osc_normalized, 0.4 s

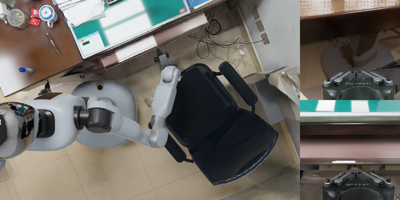R 358 -462 -54, 59 24 -77, 38 -93 0, 0. L 155 270 -138, 78 9 -61, 11 -99 0, 0. Camera 132 -467 1597, -6 3 -100, -1 -100 -3

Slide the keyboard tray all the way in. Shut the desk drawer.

[0.178, 0.078, -0.001, -0.001, 0.000, 0.000, 1.00, 0.142, 0.058, -0.002, 0.002, -0.004, 0.000, 1.00]
